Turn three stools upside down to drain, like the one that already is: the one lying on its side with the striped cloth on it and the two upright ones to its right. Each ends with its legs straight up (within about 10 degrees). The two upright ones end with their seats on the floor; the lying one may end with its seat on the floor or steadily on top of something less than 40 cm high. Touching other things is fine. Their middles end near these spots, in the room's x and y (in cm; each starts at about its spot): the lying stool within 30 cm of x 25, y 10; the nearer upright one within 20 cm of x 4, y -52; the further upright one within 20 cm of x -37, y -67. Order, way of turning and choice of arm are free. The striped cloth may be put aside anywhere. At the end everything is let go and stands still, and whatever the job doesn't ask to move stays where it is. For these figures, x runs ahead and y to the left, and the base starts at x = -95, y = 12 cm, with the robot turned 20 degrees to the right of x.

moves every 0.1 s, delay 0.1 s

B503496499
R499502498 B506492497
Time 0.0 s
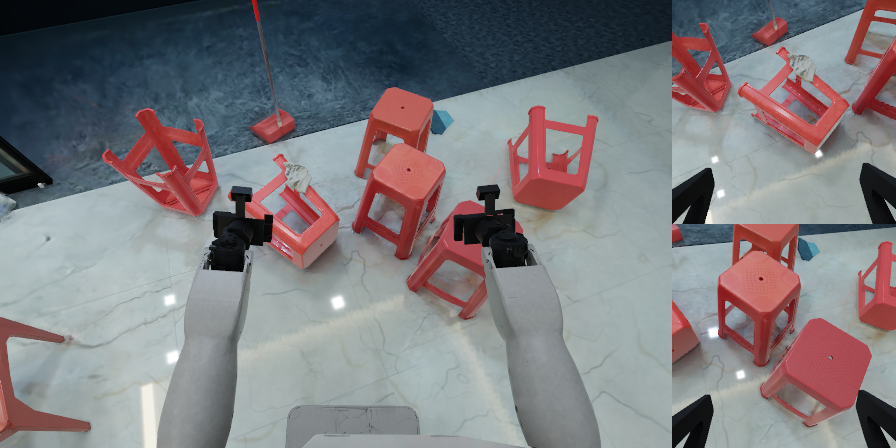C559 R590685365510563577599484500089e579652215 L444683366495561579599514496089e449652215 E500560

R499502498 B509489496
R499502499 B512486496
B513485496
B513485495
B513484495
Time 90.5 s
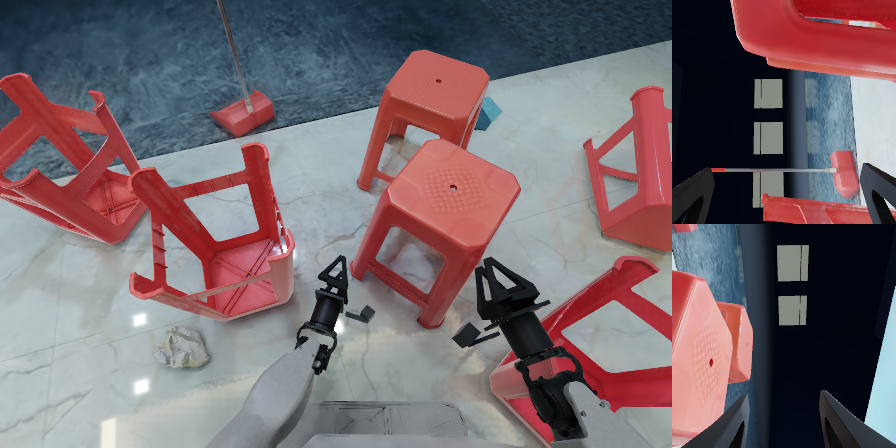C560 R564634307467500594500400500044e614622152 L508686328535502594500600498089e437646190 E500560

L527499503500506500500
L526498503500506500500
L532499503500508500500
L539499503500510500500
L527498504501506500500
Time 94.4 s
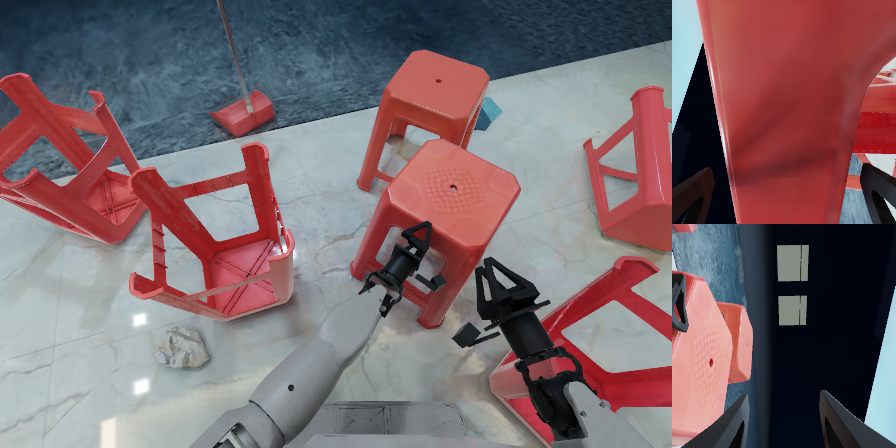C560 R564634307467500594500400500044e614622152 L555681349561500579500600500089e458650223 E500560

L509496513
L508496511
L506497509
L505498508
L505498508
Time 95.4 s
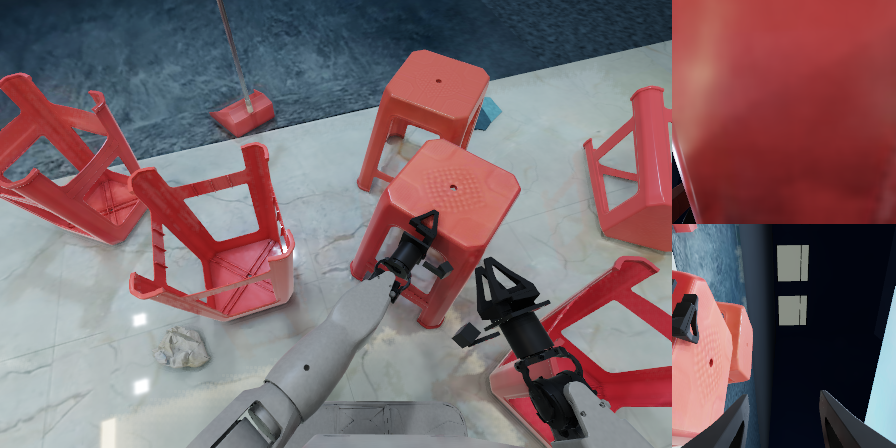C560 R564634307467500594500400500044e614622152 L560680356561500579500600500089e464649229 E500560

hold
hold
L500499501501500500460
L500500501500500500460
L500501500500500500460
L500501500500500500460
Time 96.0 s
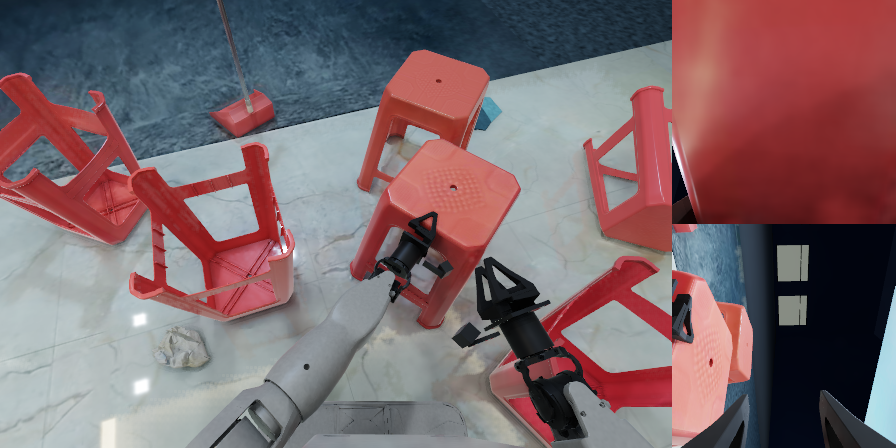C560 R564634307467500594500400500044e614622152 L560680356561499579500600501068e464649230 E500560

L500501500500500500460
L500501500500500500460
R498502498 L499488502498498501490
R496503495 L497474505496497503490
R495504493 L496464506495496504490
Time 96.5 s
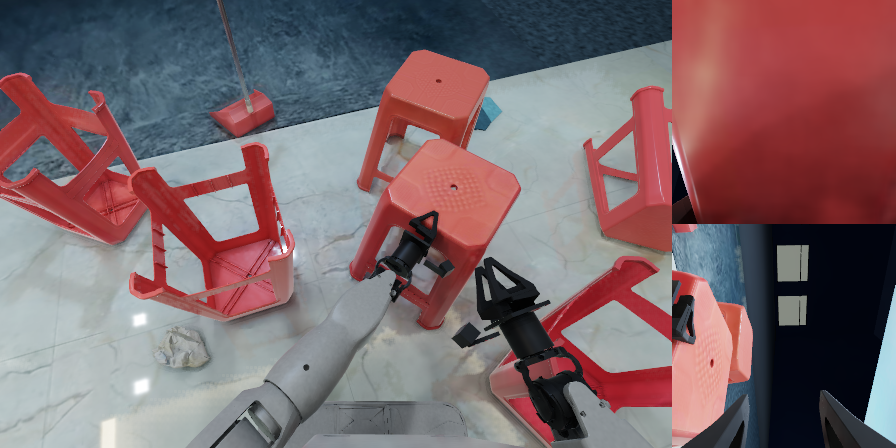C560 R563634307467499594500400499044e614622152 L561677356560504580497600497068e464649229 E500560

R495506492 L494458507496495503490
R495505492 L492455509497494501490
R495504492 L492452512497494501490
R494504492 L493448515497493502490
R495503493e504496497 L495448515499493501490
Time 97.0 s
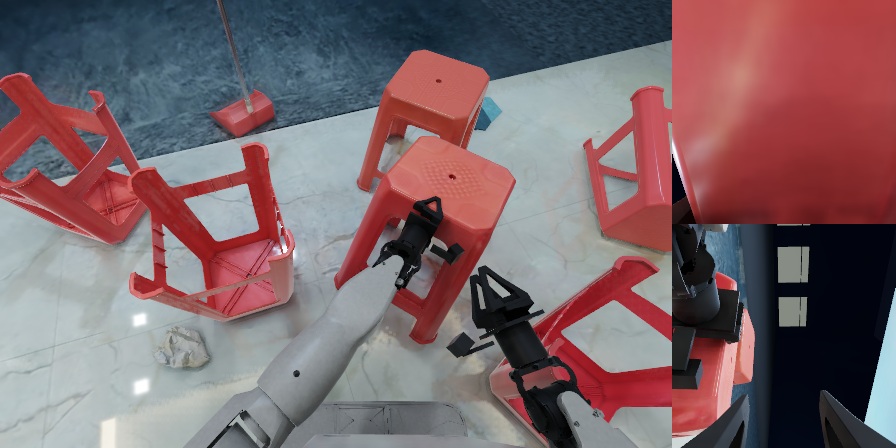C560 R561636303467500594500400500044e613620150 L557666358552524582487597480068e462649229 E500560

R495504492e505496497 L494446521497492502490
R494504491 L493443525495490503490
R496503493 L496449522499493500490
R495503493 L495453525500492499490e508494526
R495503493 L494457526497492502460e509491533
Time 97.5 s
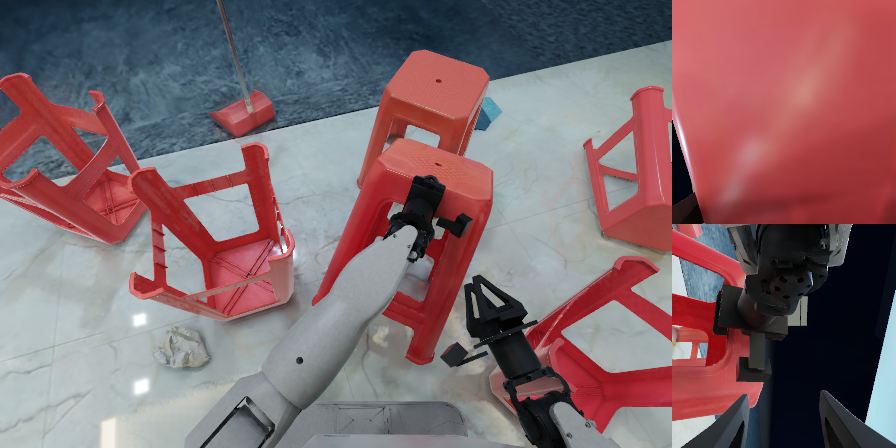C560 R559637300467500594500400500044e614619148 L552657364537544582482590460066e466647236 E500560

R493504492e506496498 L493455532494490502460
R494504492e508495499 L493451538496490501460
R494504492 L493454540497489501490
R496504492 L491463538495490502490
R495504492501500500500 L489474535492490502490e507480545
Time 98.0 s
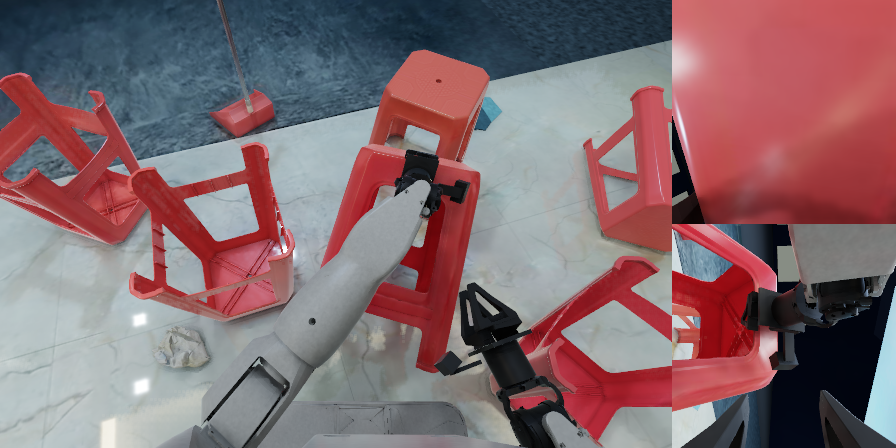C560 R556638297467500594500400500044e615617147 L545652376517566573484575436066e471641251 E500560

R495504493e507496500 L488482533491490501490e504478545
R496504494e510496502 L484488534491490501490
R497505494 L481492535491489501490
R499504496 L482494534491489501490
R498505495 L484496529489490500490e507476535
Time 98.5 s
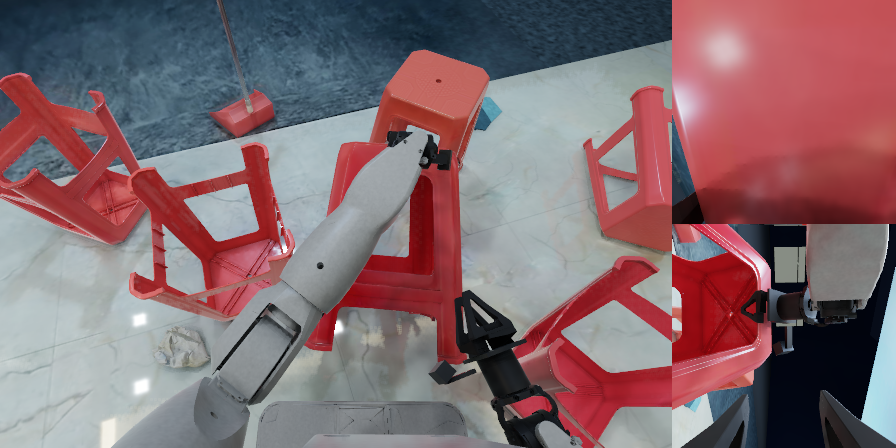C560 R554639294467498594500400498044e618615147 L534658387501583555496555417066e474632268 E500560

R497505495e509497503 L485496525488491498490e504475534
R497505495e512496504 L483494524488490497490
R498504496 L479492523488489498490
R500503497 L481490521488490498490
R499503498 L483490516487491496490
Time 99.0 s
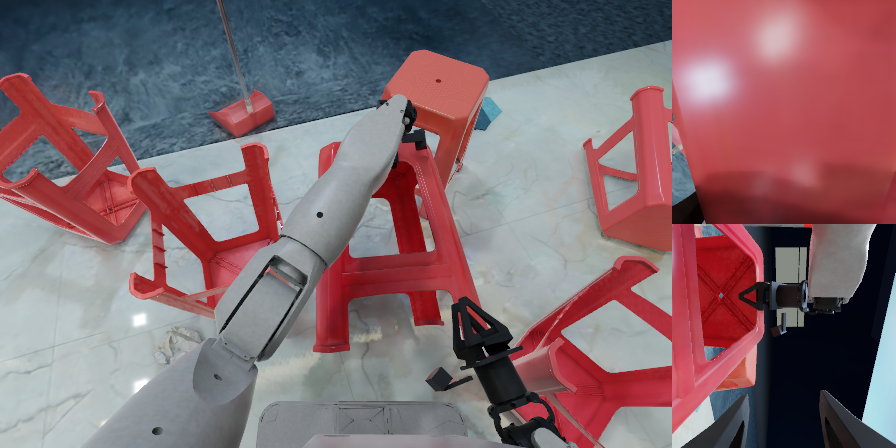C560 R553640292467498594500400498044e621614148 L521664395493594532513533406066e477622280 E500560

R499503498e512498507 L487490512487491495490
R499503498e515497509 L495489508491494495490e499479521
R499503499 L498490505493496496490e497483517
L497491504493496495490
L494492503492495496490
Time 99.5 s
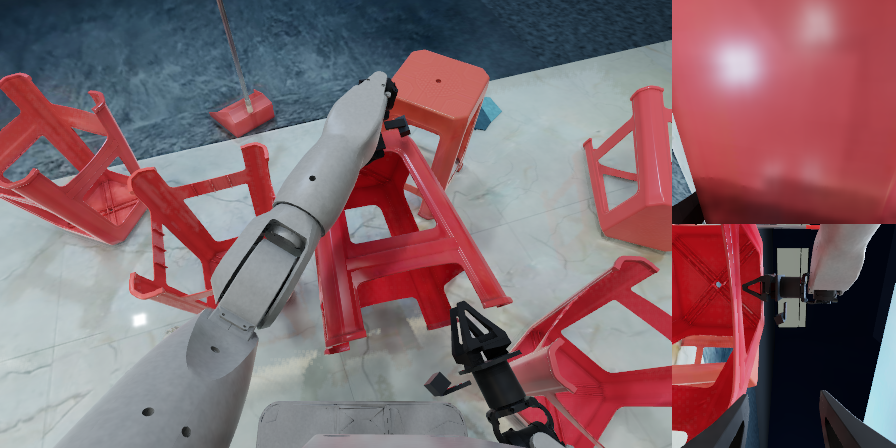C560 R552641291466499594499400499044e625612150 L514666397493599515525516404066e477614288 E500560

R501501500e512499509 L496491502494496496490
Re515498511 L501490501495497495490
L503490501494497495490
L502491500494497495490
R500501500 L503489500494497495490
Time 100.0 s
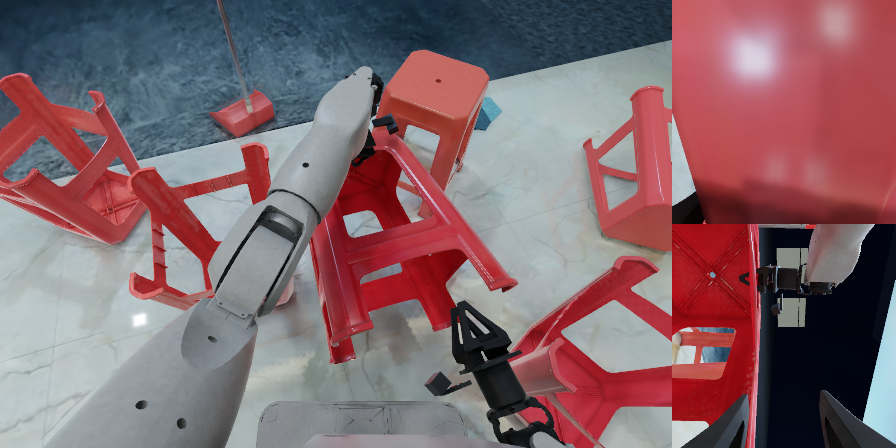C560 R552641291467499594499400499044e628612152 L508668397494600506531508405066e477610291 E500560

Re515498511 L506488501496498495490
Re515498512 L508487500497499495490e496493507
L511487500498500495490e496495505
L509487500498500495490
L507486501499500496490
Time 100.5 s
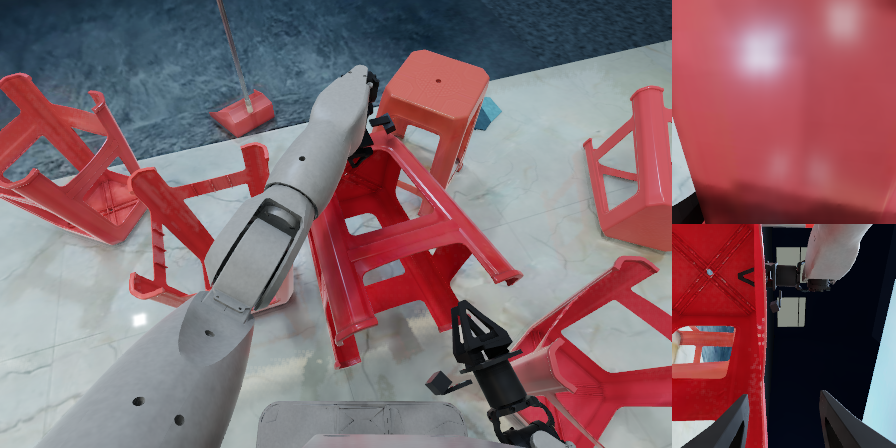C560 R552641291467499594499400499044e631611154 L508669397495600504533505406066e476609293 E500560

R499502499 L508486501499500496490
L508489501499500497490
L506494501
L504498499
L502501498
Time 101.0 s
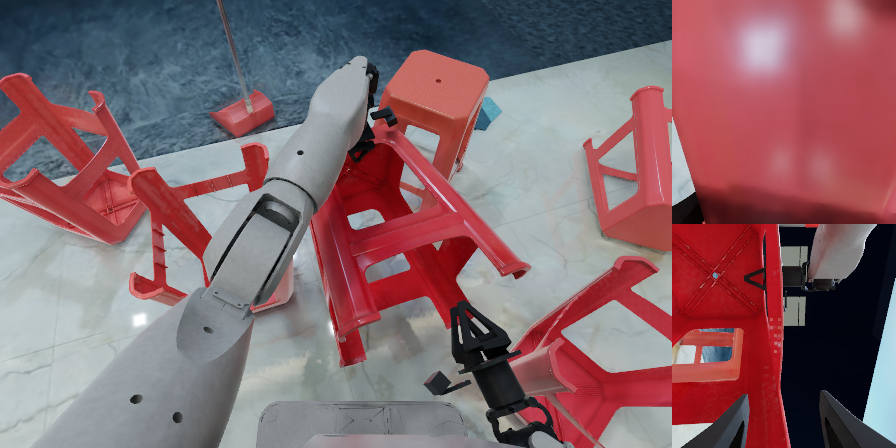C560 R552641291467499594500400499044e630611154 L509665398498600504533504406066e476608294 E500560

L501502498
L501503499
L500502499
L500502499
L500502499
hold
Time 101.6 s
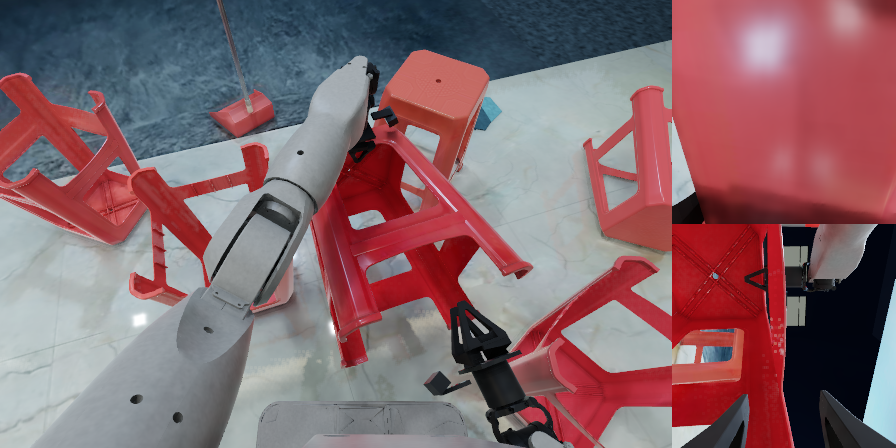C560 R552641291467499594500400499044e630612155 L510665398498600503533503406066e476608294 E500560

hold
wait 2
R495500512
R490499524499500500500
R488495535499500499500
R487492538e492528532
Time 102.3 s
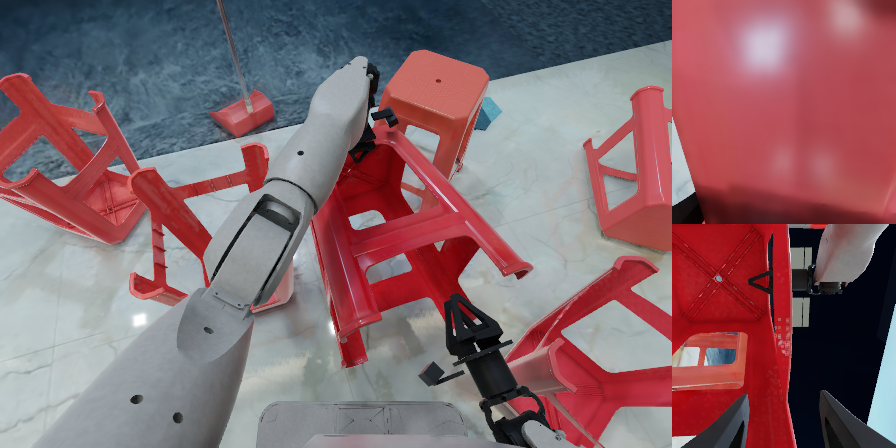C560 R549641298467502594499400502044e629617160 L510665398498600503533503406066e476608294 E500560

R488494534500500500500e492525530
R489496534
R488497536
R487498536500500500500
R488499534
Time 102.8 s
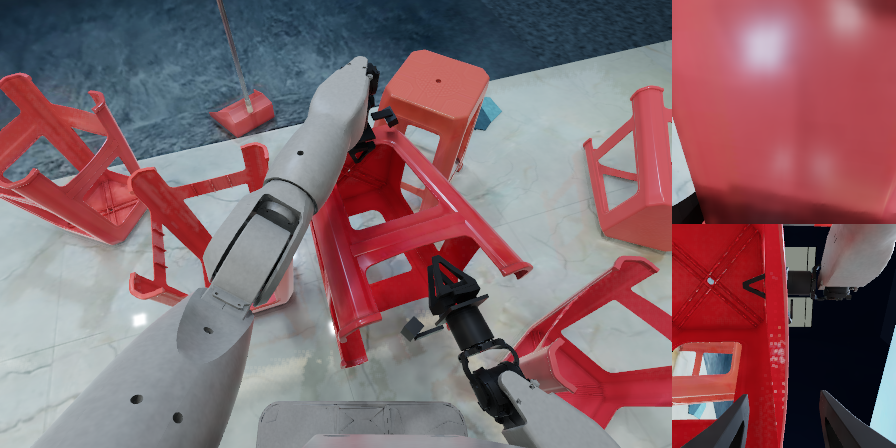C560 R543640314467503594498400503044e624628173 L510665398498600503533503406066e476608294 E500560

R490499529
R491501524
R492501519
R494501516
R495501512
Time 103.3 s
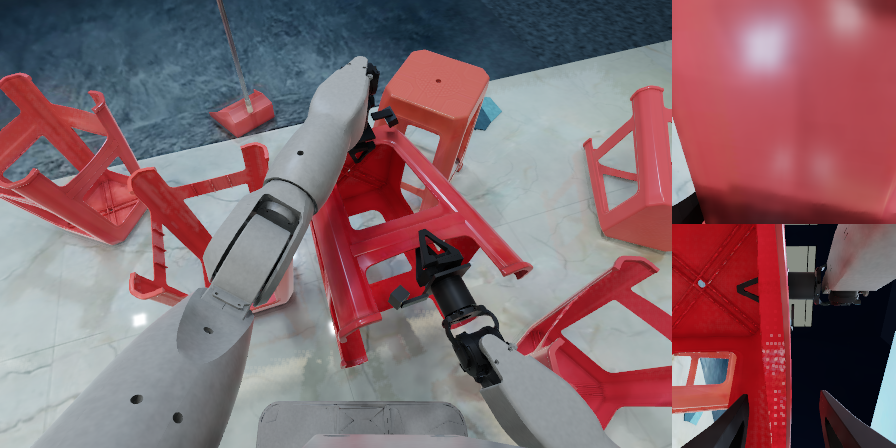C560 R540641325467503594499400502044e618635183 L510665398498600503533503406066e476608294 E500560

R496501510
R495502508
R495502507
R496501507
R496501507
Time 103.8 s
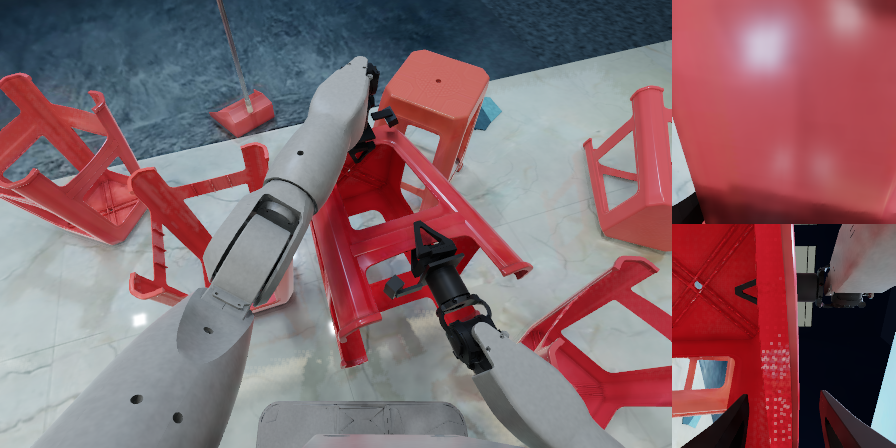C560 R538641330467503594499400502044e616637187 L510665398498600503533503406066e476608294 E500560

R497501506
R498501503500500500460
R498501501499500500460
R498502500499500500471
R498498500501500500492
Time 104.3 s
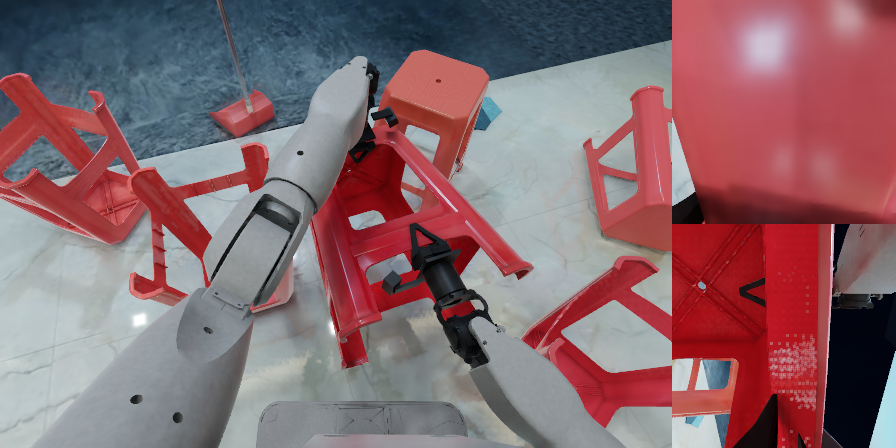C560 R538643331467506594498400505007e615638188 L510665398499600503533503406066e476608294 E500560

R498491500504500501495 L500502500
R498491500503500501495
R498492500503500501495 L500502500
R499493500 L500502499
R499493500 L500502499
R499494500 L500502500
R499495500 L500502500
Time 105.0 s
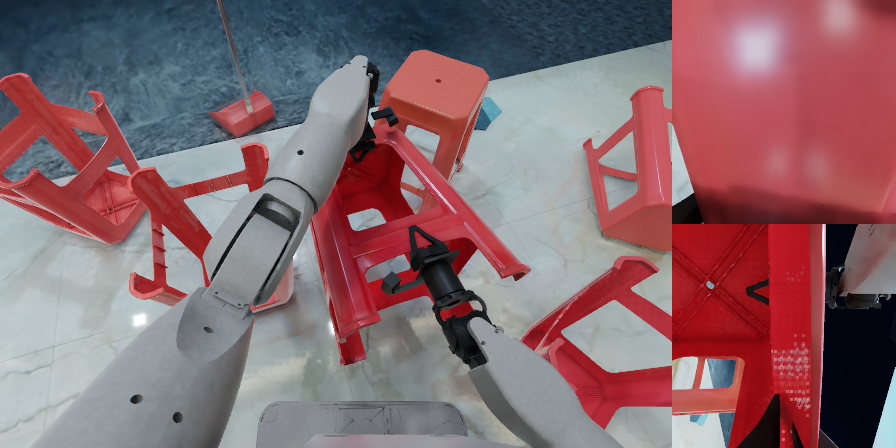C560 R538644331468506594498400506005e614638188 L510665398499600503533503406066e476607294 E500560

R499495500
R499496500
R499496500
R499496500
R499497500
R499497500
R499497500 L499502500
R499498500
R499498500
R499498500
hold
L501501497500500500525
L502501494500500500525
L501490495503500501521
R502499502 L493483502508502506500
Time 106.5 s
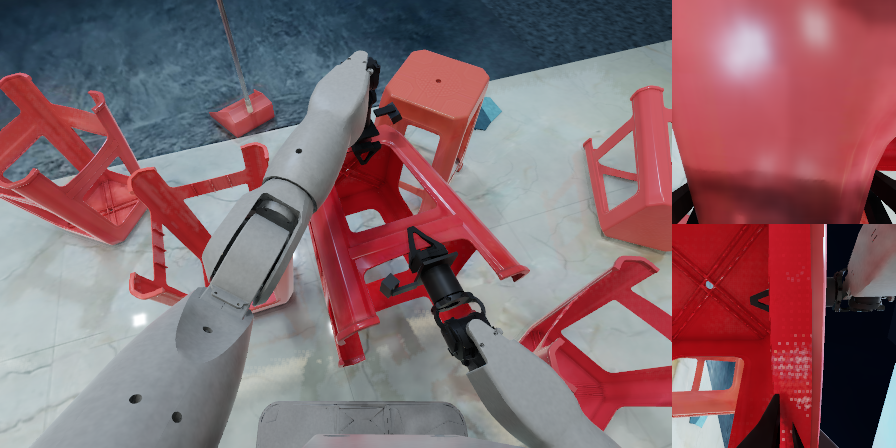C560 R536645330466506594498400506005e614639188 L514660396503600502535501406088e474608294 E500560

R506497508498503499495 L487478503510502507500
R507499512494505498495 L485473504511502506500
R507502511494505498495 L487484504509502505500
R506500513493506497495 L476493508510503505500
R504495517492508497495 L466495510512504505500
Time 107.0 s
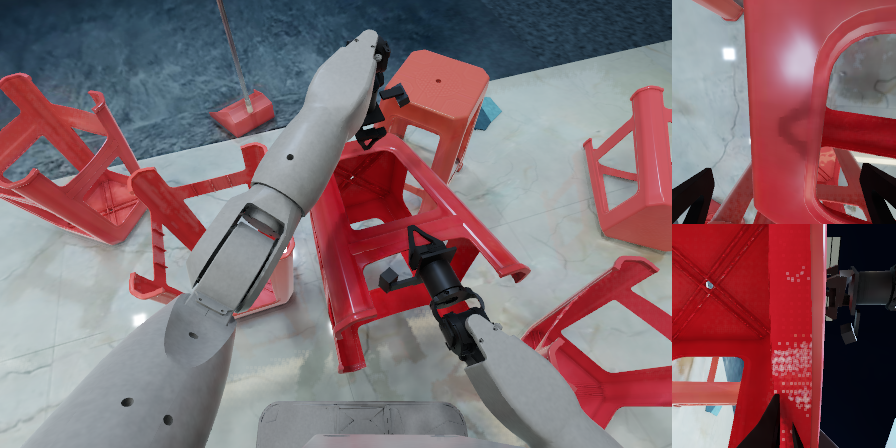C560 R538646332472516595496401516005e612640191 L512646396501599514533513406089e467612291 E500560

R506494523488510497495 L457500513514504505500
R508495526488511497495 L454505514514504504500
R510496527487510497495 L457510512512505504500
R512498528487510498495 L459513510511505504500
R514501527486510498495 L461511511511505504500
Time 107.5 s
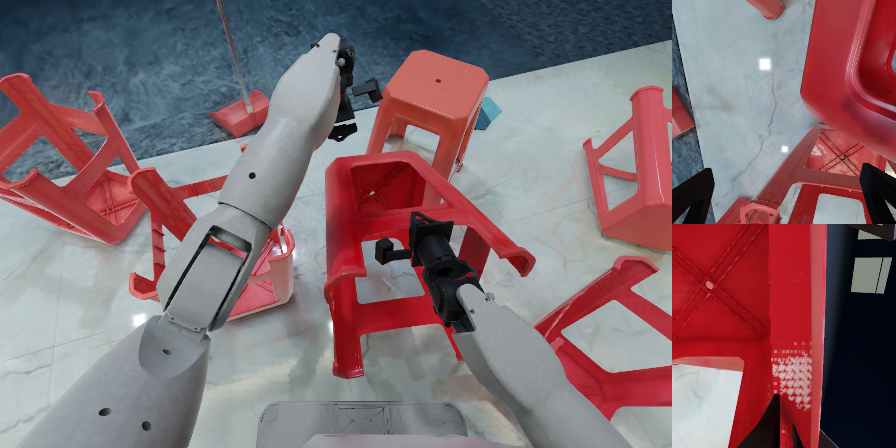C560 R541646342489541591496409541005e606644204 L495644402502595533526531409089e456617286 E500560

R517505527484511498495 L463510510511505504500
R520508525483510498495 L465510510510505503500
R521509525483510499495 L466510509509504503500
R522508523483510500495 L468509509509504504500
R523509522482510501495 L470508509510504504500
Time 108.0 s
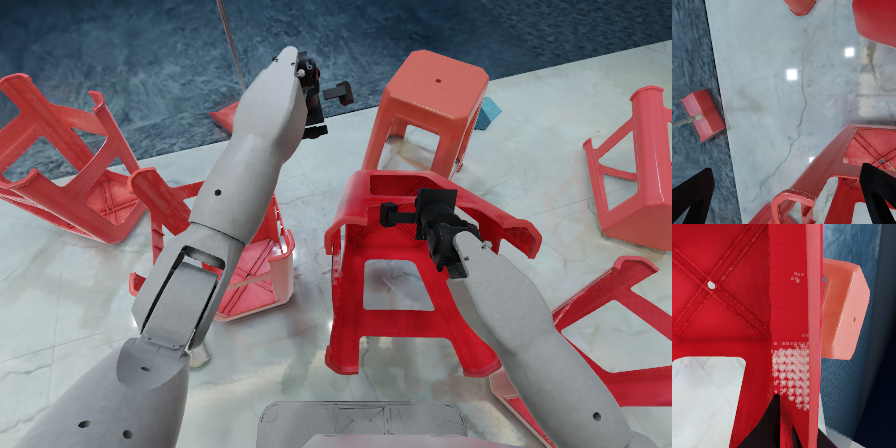C560 R549649353504565576504424564005e600645222 L481645406505589545521543412089e448622281 E500560

R524511520481509501495e483500536 L472508508509504503500
R525512519481510502495e481499535 L472509507508504503500
R525516517480510503496 L473509507508503504500
R522520513479509505496 L475508507508503504500
R525523511478510506496 L478508507507504503500
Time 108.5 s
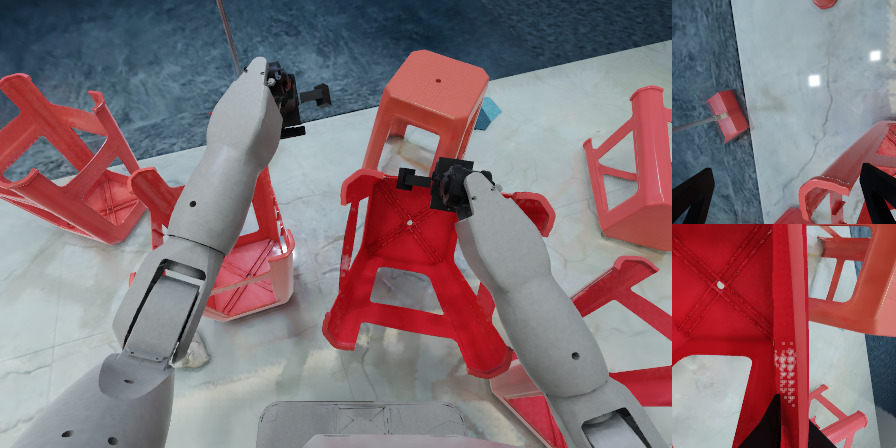C560 R561652364512582556517443580004e594644239 L470645410507584554517553417089e442624277 E500560

R528524510478511506496e492492533 L478508506507503503500
R530524509479510506496e492491531 L479507506507502503500
R528525507480509507496 L481508504506503503500
R517521501483506506496 L487508503505502503500
R517524497482507508496 L488507503504502504500
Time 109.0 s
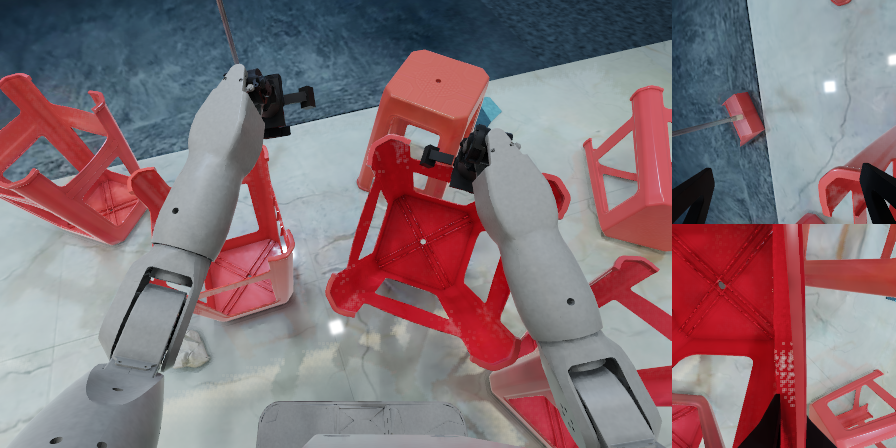C560 R575659372515592536532461586005e591640251 L463645412510580559514558420089e439625275 E500560

R519527495481508509495 L488507504505502504500
R519526494482507509495 L489506504505502503500
R517527491481507510495 L488507503504502503500
R518530491481508511495 L489508502504502503500
R515525489482507511495 L490507503504501503500
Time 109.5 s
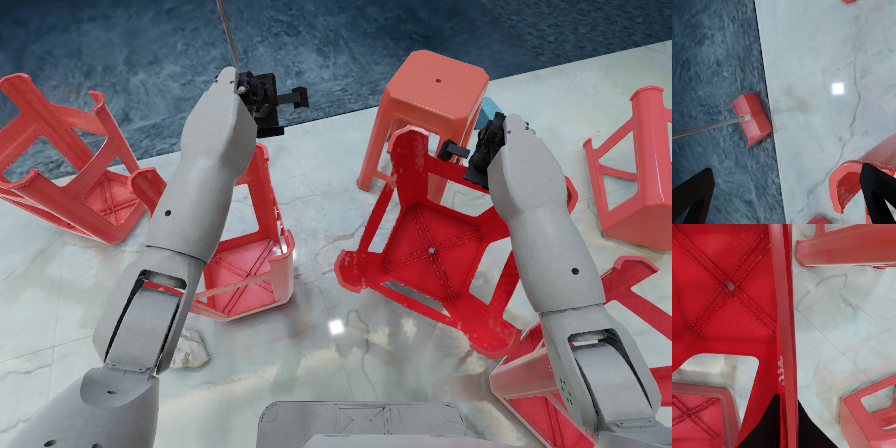C560 R587668376512597521545476586005e592636259 L460645413511577562513561422089e437625274 E500560

R512525487484506510495 L490508502503501503500
R508527486484505511495 L491508502504502503500
R504525485485505511495 L491507502504501503500
R501522483485504511495 L491508501503501504500
R497519484487503511495e507494508 L494507501503501504500
